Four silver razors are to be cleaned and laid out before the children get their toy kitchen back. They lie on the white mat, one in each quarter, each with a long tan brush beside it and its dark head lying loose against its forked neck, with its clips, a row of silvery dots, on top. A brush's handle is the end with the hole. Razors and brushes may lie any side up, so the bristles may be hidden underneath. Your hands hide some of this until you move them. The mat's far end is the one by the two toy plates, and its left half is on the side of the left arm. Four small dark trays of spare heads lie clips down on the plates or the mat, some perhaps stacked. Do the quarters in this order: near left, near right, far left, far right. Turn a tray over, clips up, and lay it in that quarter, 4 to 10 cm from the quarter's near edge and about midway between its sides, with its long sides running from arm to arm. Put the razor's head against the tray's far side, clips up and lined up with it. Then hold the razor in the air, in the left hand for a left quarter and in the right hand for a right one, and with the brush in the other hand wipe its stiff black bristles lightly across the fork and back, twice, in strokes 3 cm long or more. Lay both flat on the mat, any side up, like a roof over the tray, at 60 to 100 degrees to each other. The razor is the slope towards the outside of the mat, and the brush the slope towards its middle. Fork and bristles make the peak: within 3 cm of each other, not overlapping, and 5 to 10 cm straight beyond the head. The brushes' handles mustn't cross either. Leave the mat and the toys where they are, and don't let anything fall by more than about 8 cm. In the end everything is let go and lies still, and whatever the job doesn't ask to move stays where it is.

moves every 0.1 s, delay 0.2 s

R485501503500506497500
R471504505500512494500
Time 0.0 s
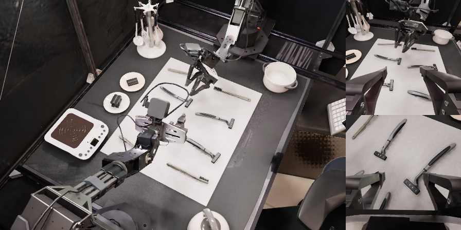C556 R512728428437569463521470407056 L500705389537541584407508537057

R471500503498511495500
R468498501498511496500
R464497499500511496500
R460497500500512496500
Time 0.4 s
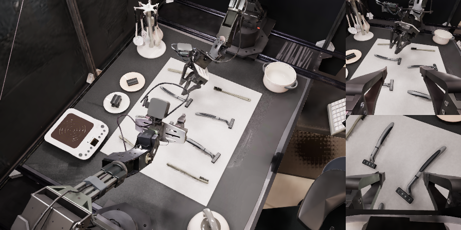C556 R504731431438573472509471405056 L500705389537541583407508537057

R457496500501511497500
R456495498503509497500
R455494497504508498500
R455493497503508498500
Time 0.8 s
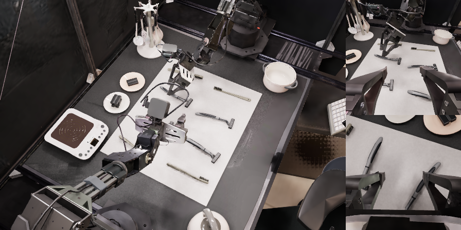C556 R491732432439577484496476403056 L500705389537541583407508537057

R455493497503508498500
R455493497504507498500
R455492497504507499500
R454491497503508499500
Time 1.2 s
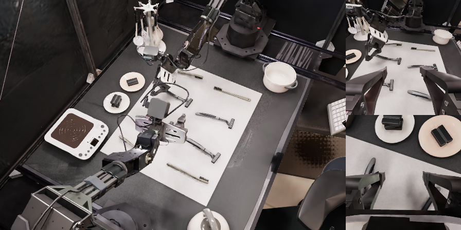C556 R476733433441581495488485402056 L500705389537541583407508537057

R455491497503508499500
R455489495502506499500
R459489494502505500500
R464488492501504501500
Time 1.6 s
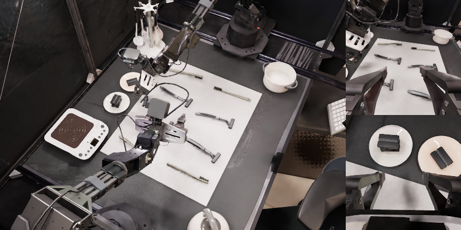C556 R462733433444583506480494402056 L500705389537541583407508537057

R469487493500503502500
R475487493
R479489493498501502500
R482491492
